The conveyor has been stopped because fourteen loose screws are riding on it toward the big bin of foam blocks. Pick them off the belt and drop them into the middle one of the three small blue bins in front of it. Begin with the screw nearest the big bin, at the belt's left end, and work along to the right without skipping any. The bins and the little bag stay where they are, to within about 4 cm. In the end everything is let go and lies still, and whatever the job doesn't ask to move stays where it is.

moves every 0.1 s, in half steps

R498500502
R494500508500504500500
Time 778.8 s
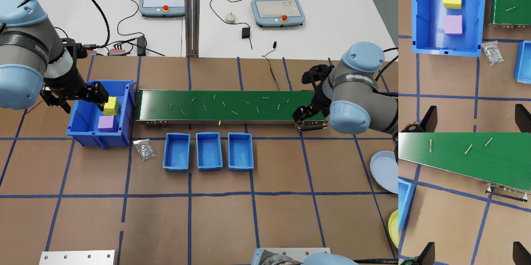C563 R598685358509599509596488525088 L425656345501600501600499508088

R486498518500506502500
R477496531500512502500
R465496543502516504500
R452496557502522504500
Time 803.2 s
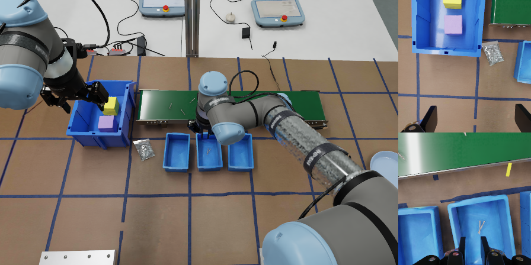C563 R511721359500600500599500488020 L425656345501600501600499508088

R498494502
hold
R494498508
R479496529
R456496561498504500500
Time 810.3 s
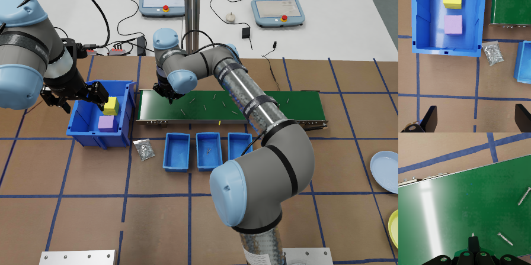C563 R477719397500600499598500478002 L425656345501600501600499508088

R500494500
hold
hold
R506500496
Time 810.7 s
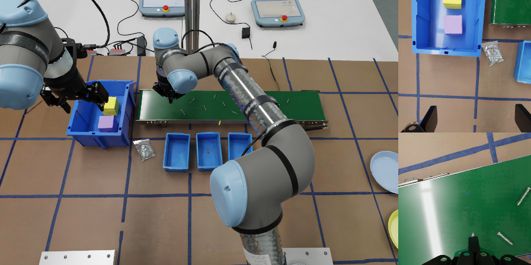C563 R477718397500600499598500478002 L425656345501600501600499508088

R520504487502496500498
R543512469502488500499
R567518448502478500499
R592526422500470500499
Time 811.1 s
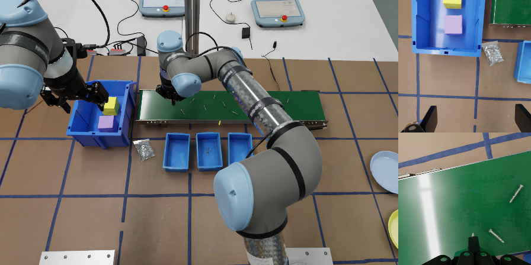C563 R481719394500600500598500482002 L425656345501600501600499508088

R615534397500464500498
R629544373500458500498
R638550352500456500499
R638556338500454500499
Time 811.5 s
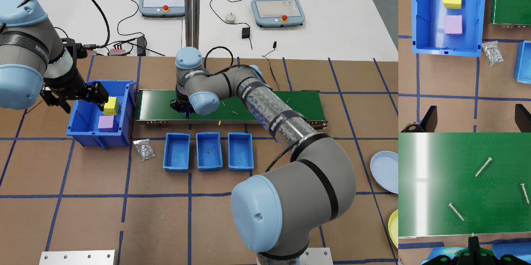C563 R494723383500600500600500496002 L425656345501600501600499508088

R633558331500456500498
R620556337500460500498
R600550357500466500499
R575538388500474500499
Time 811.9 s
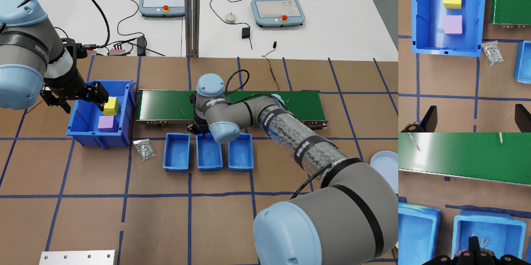C563 R511730362500600500599500515002 L425656345501600501600499508088

R548526425500484500499
R527516455500490500498
R515510476
R506506488
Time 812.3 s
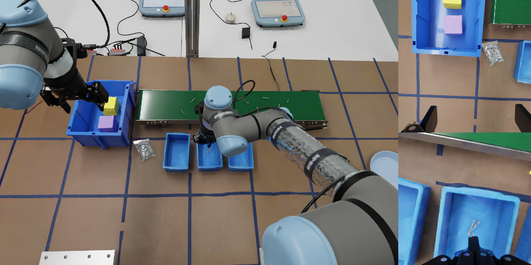C563 R515732355500600500598500521002 L425656345501600501600499508088

R504504494
R502504498
hold
hold
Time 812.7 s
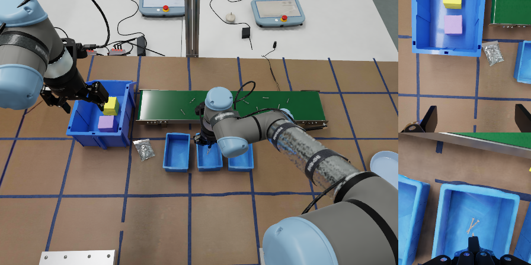C563 R516732354500600500598500521002 L425656345501600501600499508088

hold
R498512500
R498524500
R498536500
R500546500
R500546500
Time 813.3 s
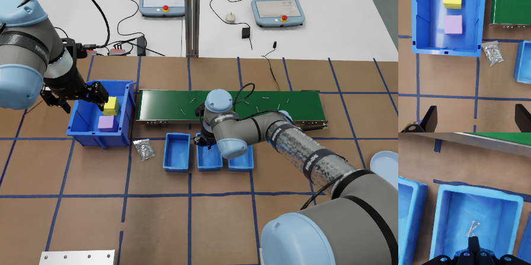C563 R516735354500600500598500521002 L425656345501600501600499508088

R500538500498500500519
R500530500498500500519
R500478500500500500519
R500430500500500500519
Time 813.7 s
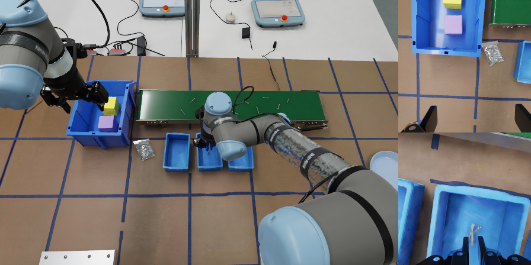C563 R516739354500600500598500521013 L425656345501600501600499508088

R483390522500500500507
R467360547
R467386543
R473418533
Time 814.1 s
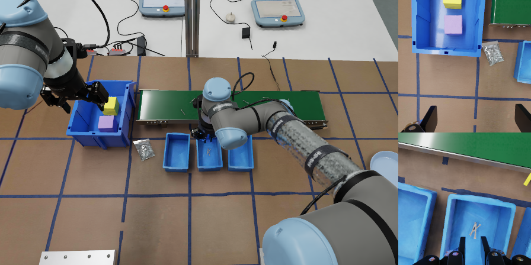C563 R514726358500600500598500521020 L425656345501600501600499508088

R481452520
R490474510
R494488504
hold
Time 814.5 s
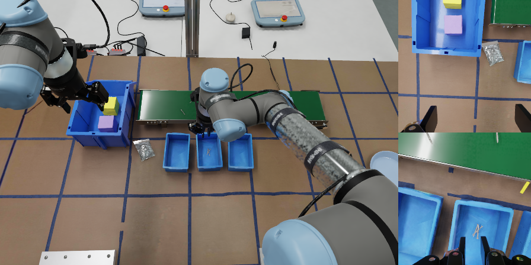C563 R511719360500600500598500521020 L425656345501600501600499508088

R500504498
R502506498
R502506498
R502506498
R502506498
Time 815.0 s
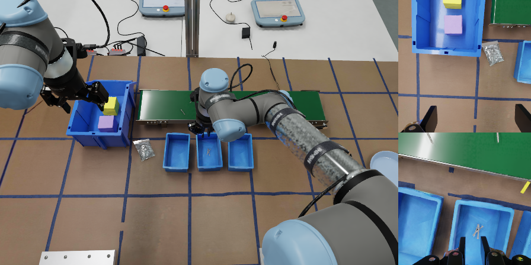C563 R511720360500600500598500521020 L425656345501600501600499508088

R502504500
hold
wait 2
R496500510500498500500
R479500537500488500500
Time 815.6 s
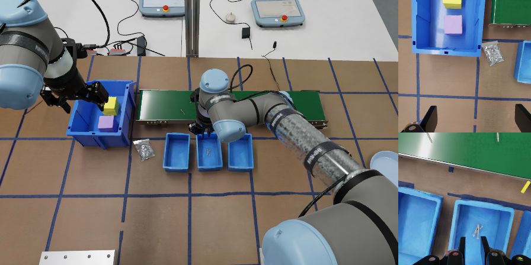C563 R511720360500600500598500521020 L425656345501600501600499508088

R454504573500474498500
R429510610500460498500
R406520638500448498500
R392530651500442500500
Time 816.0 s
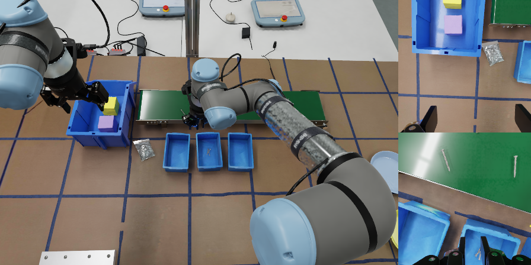C563 R504721372500600500594500535020 L425656345501600501600499508088

R388538647498440500500
R396542629498444500500
R417538598498456500500
R442528564500470500500
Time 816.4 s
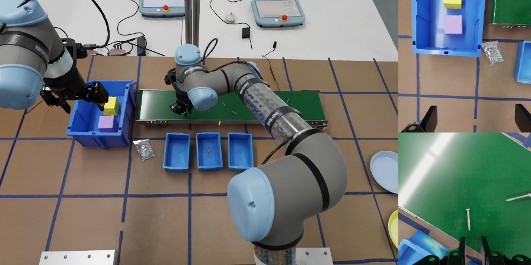C563 R492725388500600500583500555020 L425656345501600501600499508088

R465518537500482500500
R480510517500490500500
R490506508
R494504504
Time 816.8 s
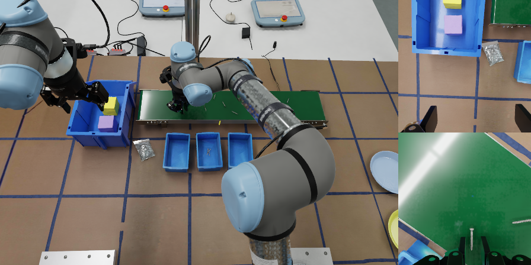C563 R489727391500600500580500560020 L425656345501600501600499508088

R496502500
hold
hold
R498502500500500500493
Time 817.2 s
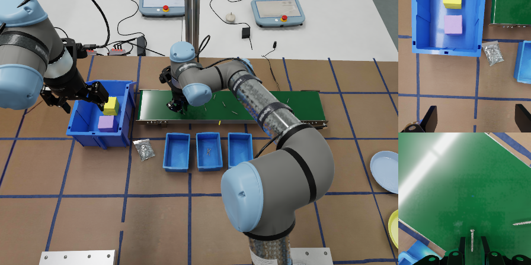C563 R489727392500600500580500560020 L425656345501600501600499508088

R498504500500502500493
R500506500500502500493
R500508500
R500508500
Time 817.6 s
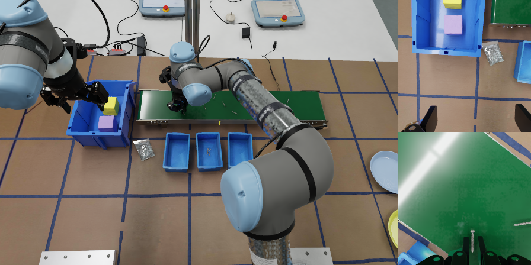C563 R489727392500600500580500560013 L425656345501600501600499508088

R500510500
R500510500
R500510500
R500510500
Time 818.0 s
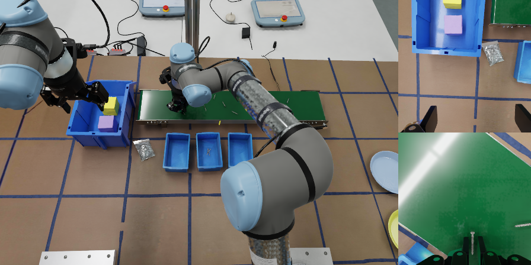C563 R489728392500600500580500560013 L425656345501600501600499508088

R500510500
R500510500
R500508500
R500506500
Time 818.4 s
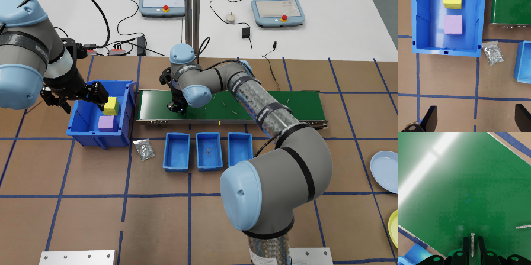C563 R489729392500600500580500560013 L425656345501600501600499508088

hold
hold
hold
R500502498500502500486
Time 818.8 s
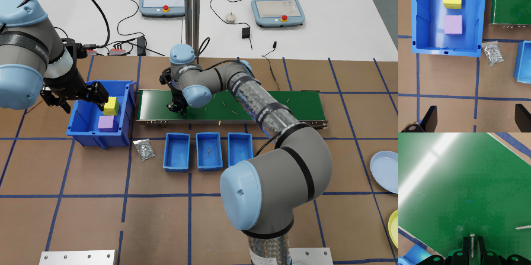C563 R489729392500600500580500560013 L425656345501600501600499508088

R500500498498500500486
R500500498498500500486
hold
R506454490
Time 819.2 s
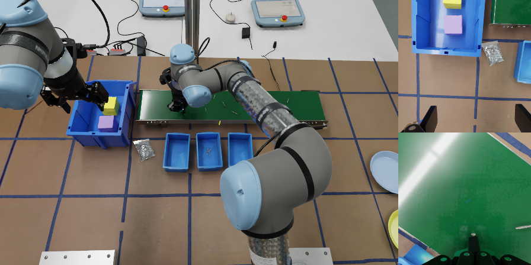C563 R489729392500600500580500560002 L425656345501600501600499508088

R512408482
R510410484
R508420490
R506448494
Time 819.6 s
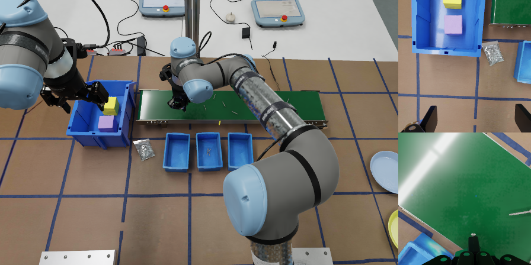C563 R490721390500600499580500560002 L425656345501600501600499508088

R504470496
R502480500
R502488500
R500494502
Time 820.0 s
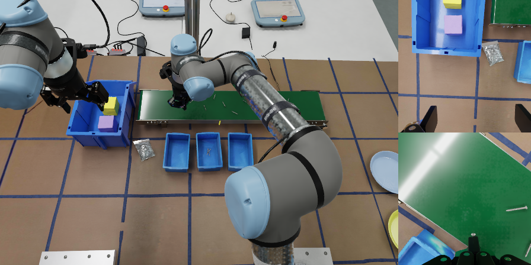C563 R490718390500600499580500560002 L425656345501600501600499508088

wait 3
R506502494502504500498
R521510479502516500498
R543520451502534500498
R568534420500554500498
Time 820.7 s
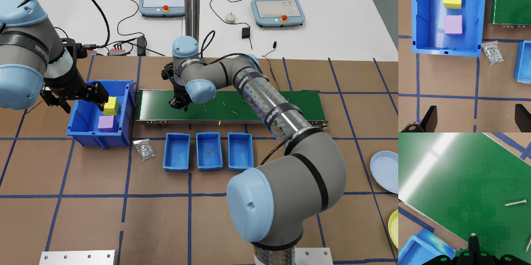C563 R492719387500600500584500555002 L425656345501600501600499508088

R591548388500572500498
R608558361500584500498
R614564341500590500498
R612566335500588500498
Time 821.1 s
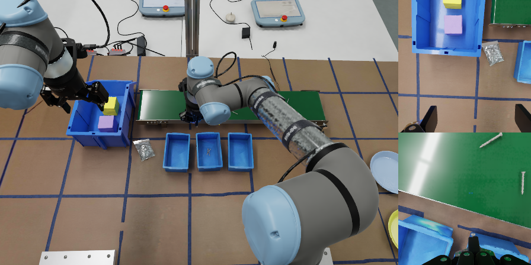C563 R504725372500600500597500525002 L425656345501600501600499508088

R600560347500580500498
R577548376500562500498
R552534415500542500498
R531520449500524500498
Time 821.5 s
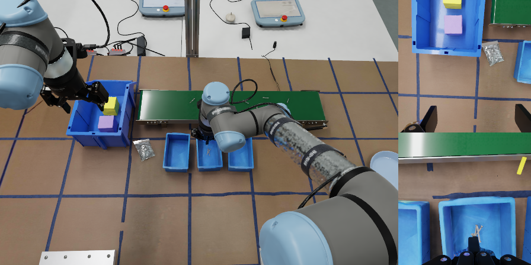C563 R514731358500600500600500499002 L425656345501600501600499508088

R517512472500512500498
R508506486500506500498
R504504494
R502502498
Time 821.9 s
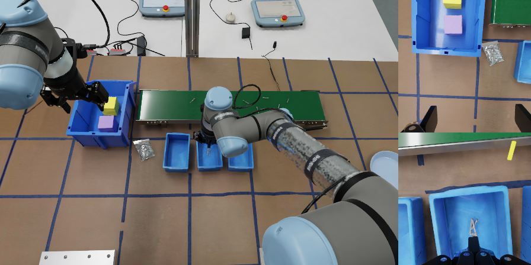C563 R515732354500600500600500494002 L425656345501600501600499508088

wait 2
R500514500
R500526500
R500538500
R500548498
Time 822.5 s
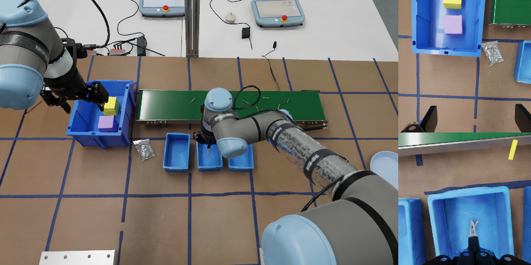C563 R515734355500600500600500494002 L425656345501600501600499508088

R500548498
R500540498500500498519
R500532498500500498519
R502480498500500498519
